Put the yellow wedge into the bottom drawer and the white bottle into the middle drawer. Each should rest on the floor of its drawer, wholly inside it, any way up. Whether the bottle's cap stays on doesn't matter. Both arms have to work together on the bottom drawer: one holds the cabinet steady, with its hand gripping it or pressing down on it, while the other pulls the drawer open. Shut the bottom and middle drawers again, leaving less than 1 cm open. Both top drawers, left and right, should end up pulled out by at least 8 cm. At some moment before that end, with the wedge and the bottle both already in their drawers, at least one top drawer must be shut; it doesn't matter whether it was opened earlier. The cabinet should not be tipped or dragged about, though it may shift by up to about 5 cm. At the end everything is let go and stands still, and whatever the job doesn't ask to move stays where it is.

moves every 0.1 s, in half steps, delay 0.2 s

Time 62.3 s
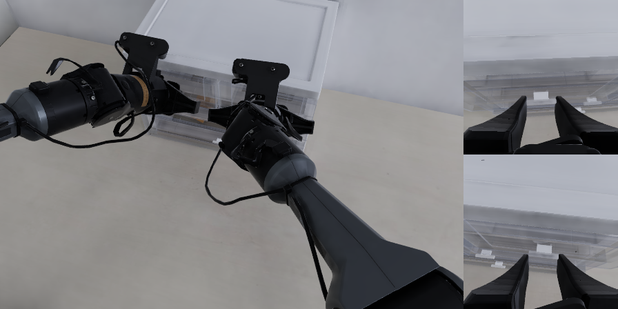C556 R515632358515569571598499481029 L471628370526570566593499464029

R483500428 L480504427
R482500424 L481504422
R480500418 L477504417
R481498428 L480504427
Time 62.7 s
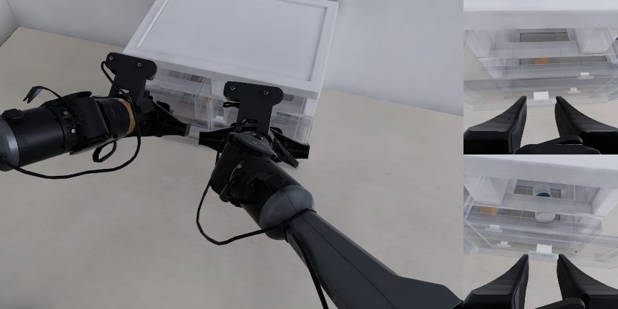C556 R512632348514569571598499481029 L468628360526570566593499464029

R488498453 L488502453
R495498475 L495502476
R498498486501502498534 L498502486499500502534
R499496488501502498534 L499502488499500502534
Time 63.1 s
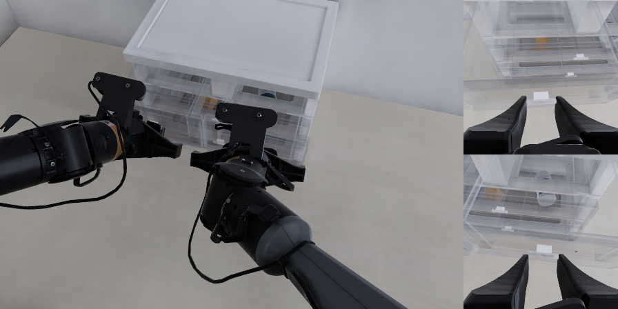C556 R510632340514569571598499481029 L466628352526570566593499464029

R501500489501500496521 L493496496500496500521
R506504492500500494500 L488490503502494499500
R508506493498500494500 L489490505502494499500
R508508493498500494500 L489490505
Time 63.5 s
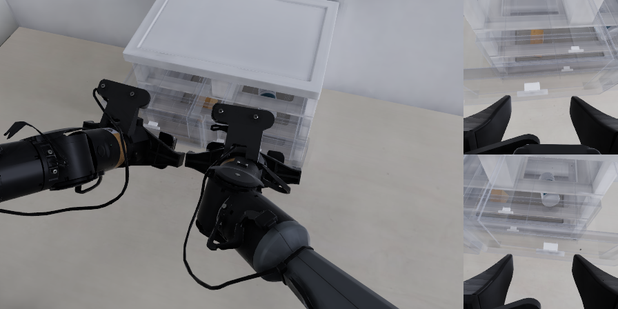C556 R508630340513568573598502481062 L467630350527572564593499462061

R507508494 L489490505
R509500474 L478484488
R509494460 L469482474
R507490454 L467486466
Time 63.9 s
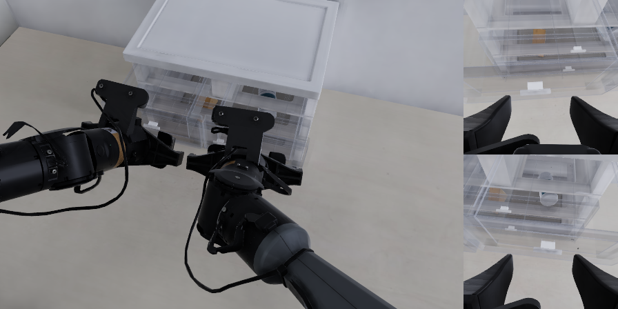C556 R509631338514568572598500481062 L466629350526571565593499464061

R505492469 L477496473
R505494474 L484498475
R505496475 L487498477
R505496475 L487498477
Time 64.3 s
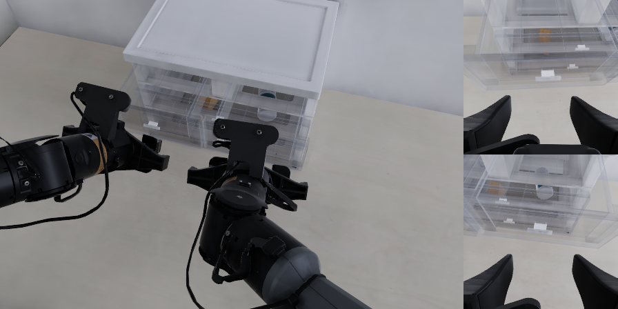C556 R510629332514568572598500481062 L461627346525570566594500465061

R504496480 L487498479
R503496482 L490500480
R503496482 L490500482
R503498482 L490500482
